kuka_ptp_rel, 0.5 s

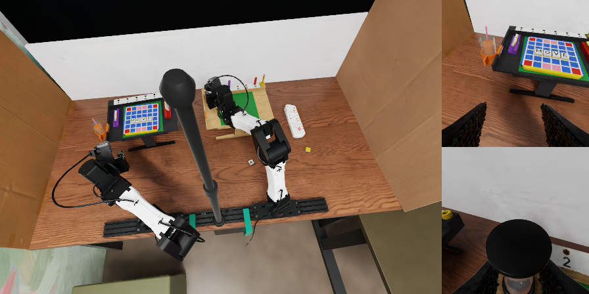R joints 23 113 78 19 1 0, 545 -15 217, 89 36 -28, 38 -93 1, 34. L joints 49 40 37 -26 33 16, 235 386 248, 88 22 -42, 24 -97 -1, 52. Camera -194 -10 1011, 48 -3 -88, -10 -99 -2

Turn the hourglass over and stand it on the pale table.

R: PTP_REL {A1 0.06, A2 -3.26, A3 -2.06, A4 -0.24, A5 -0.02, A6 0.15}
R: GRIP(62.3)
L: PTP_REL {A1 -7.79, A2 12.49, A3 12.81, A4 -2.67, A5 -5.41, A6 11.17}
L: GRIP(52.9)
